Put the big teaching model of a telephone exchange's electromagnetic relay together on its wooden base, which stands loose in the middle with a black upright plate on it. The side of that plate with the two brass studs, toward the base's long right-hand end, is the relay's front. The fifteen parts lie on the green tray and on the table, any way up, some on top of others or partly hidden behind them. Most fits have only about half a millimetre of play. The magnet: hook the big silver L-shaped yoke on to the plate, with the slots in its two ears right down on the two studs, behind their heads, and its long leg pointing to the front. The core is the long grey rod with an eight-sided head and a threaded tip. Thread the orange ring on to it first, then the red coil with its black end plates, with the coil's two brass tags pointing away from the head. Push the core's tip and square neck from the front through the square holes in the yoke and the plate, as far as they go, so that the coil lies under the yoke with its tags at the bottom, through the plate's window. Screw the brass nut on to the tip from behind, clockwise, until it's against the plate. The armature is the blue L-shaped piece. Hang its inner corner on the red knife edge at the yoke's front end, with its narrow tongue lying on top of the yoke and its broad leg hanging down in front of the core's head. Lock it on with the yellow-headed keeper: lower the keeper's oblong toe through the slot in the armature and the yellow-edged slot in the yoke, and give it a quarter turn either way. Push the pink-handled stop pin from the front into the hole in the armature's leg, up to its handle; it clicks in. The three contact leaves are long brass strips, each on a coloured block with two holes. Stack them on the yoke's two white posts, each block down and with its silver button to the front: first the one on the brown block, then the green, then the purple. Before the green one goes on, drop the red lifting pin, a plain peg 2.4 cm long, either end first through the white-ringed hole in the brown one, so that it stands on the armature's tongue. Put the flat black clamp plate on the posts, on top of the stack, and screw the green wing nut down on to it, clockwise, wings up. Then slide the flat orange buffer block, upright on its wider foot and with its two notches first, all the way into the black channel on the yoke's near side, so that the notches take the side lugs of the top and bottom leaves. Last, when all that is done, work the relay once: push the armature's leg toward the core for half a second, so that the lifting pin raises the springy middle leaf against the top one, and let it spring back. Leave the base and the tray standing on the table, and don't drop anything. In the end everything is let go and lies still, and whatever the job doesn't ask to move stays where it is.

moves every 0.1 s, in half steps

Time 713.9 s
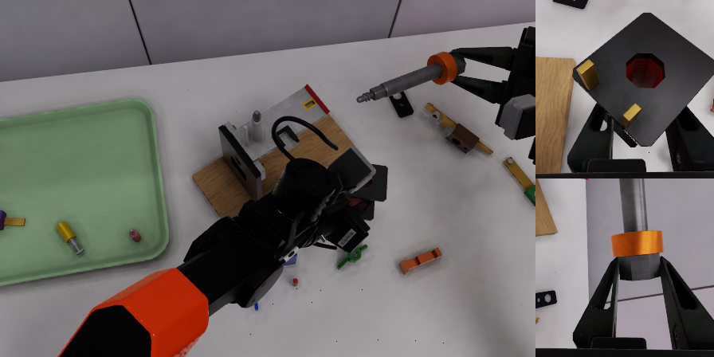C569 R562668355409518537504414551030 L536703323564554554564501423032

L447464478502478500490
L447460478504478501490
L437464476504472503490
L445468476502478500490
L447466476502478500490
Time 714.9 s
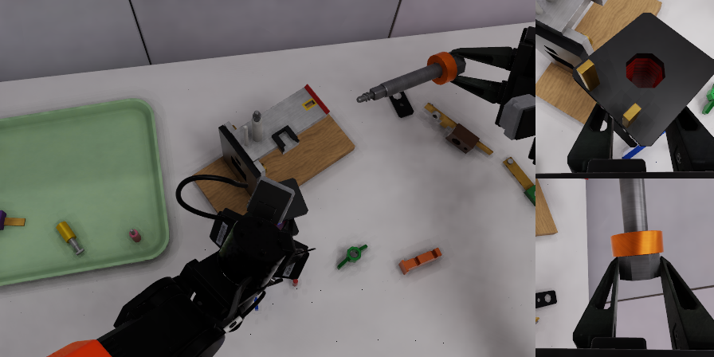C569 R562668355409518537504414551030 L508694314530557576591506459032

L448482472504478501490
L438490467502472500490
L452492471502478498490
L454500469505478497490
L447510462505472497490
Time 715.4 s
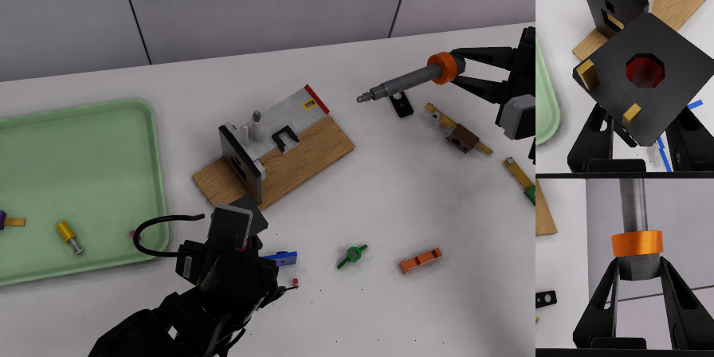C569 R562668355409518537504414551030 L494695307512556582598507481032

L457510465504480499490
L467518465507482495490
L463530462507478491490
L464538458505480495490
L479520475502488498490
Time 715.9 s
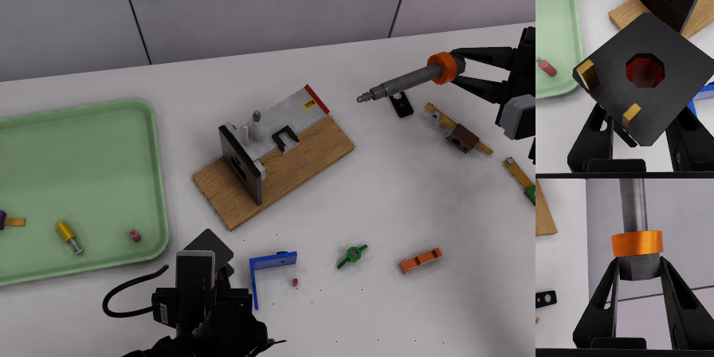C569 R562668355409518537504414551030 L485702299498552585600504500032

L487516480502492498490
L485518480505490497490
L483524477503490496490
L487518482503492496490
L490514486502494498490
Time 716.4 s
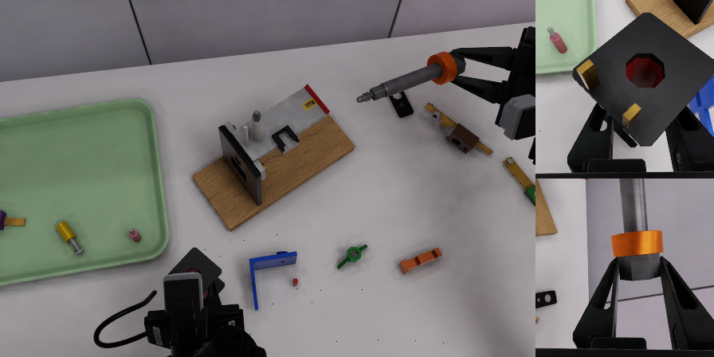C569 R562668355409518537504414551030 L481706294492550586600501508032

L492512489
L493510491502496500490
L493510491502494498490
L495510491
L493510491500496500490
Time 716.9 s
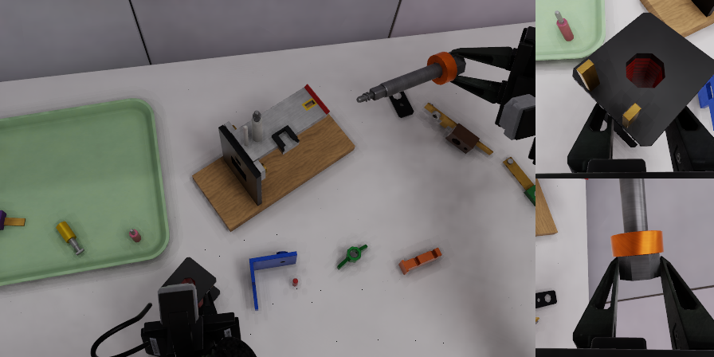C569 R562668355409518537504414551030 L479709292490549586599500512032

L495504495
hold
hold
hold
L498512500
L498522500
